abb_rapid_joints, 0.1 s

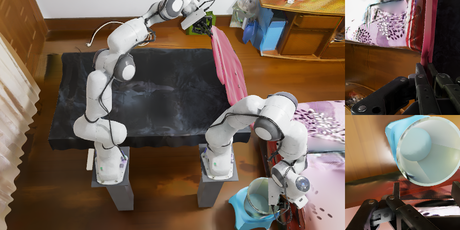R joints -135 19 5 -150 18 165 -49, -259 -614 -6, 11 -2 -99, 98 -17 11, 70. L joints -13 27 -34 -69 -25 109 -38, 491 -266 492, -21 -65 -73, -7 75 -65, 9. Camera -720 10 1599, 54 -4 -84, -5 -100 1
T_ROB_R: MoveAbsJ [-135.1,18.6,4.6,-150.1,17.8,164.7,-49.2], vmax, fine, tool0;
T_ROB_R: g_MoveTo 69.7;
T_ROB_L: MoveAbsJ [-13.4,27.3,-34.3,-68.6,-24.8,109.4,-37.8], vmax, fine, tool0;
T_ROB_L: g_MoveTo 9.0;

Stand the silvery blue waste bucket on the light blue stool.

T_ROB_R: MoveAbsJ [-134.1,17.7,4.2,-149.5,17.1,163.4,-48.1], vmax, fine, tool0;
T_ROB_R: g_MoveTo 70.2;
T_ROB_L: MoveAbsJ [-9.5,23.6,-34.9,-66.9,-27.7,102.0,-38.6], vmax, fine, tool0;
T_ROB_L: g_MoveTo 0.0;
